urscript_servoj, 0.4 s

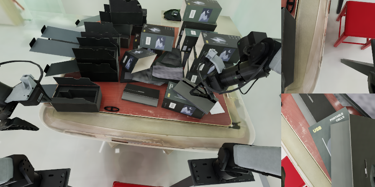R joints -10 70 56 -60 -35 -45, 252 -259 163, 32 52 -79, 67 -72 -20, 98. L joints 16 74 59 -86 30 112, 173 273 154, -2 -53 -85, -100 5 -1, 98. Camera -77 0 555, 61 -8 -79, -7 -100 4
servoj([-0.1813, 1.2206, 0.9690, -1.0459, -0.6119, -0.7795]) # right
rq_move(0) # right
servoj([0.2805, 1.2834, 1.0263, -1.5065, 0.5248, 1.9632]) # left
rq_move(0) # left

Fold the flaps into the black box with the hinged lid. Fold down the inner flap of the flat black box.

servoj([-0.1743, 1.2264, 0.8385, -0.9096, -0.6069, -0.7691]) # right
servoj([0.2094, 1.4289, 1.0072, -1.2984, 0.5384, 1.8737]) # left
